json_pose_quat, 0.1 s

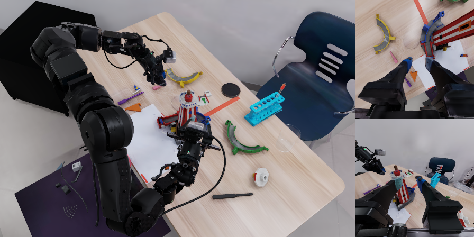R 294 -139 259, 78 63 0, 63 -78 -3, 34. L 327 126 167, 37 -29 -88, -51 -86 6, 29. Camera -98 -572 1094, 33 47 -82, 83 -56 1
{"right": {"position": [0.294, -0.139, 0.259], "rotation": [0.245, -0.669, -0.227, -0.664], "gripper": 0.034}, "left": {"position": [0.327, 0.126, 0.167], "rotation": [0.094, 0.937, -0.250, 0.224], "gripper": 0.029}}

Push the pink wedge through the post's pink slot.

{"right": {"rotation": [0.245, -0.669, -0.228, -0.664], "gripper": 0.035}, "left": {"position": [0.327, 0.148, 0.140], "rotation": [0.073, 0.952, -0.199, 0.219], "gripper": 0.028}}
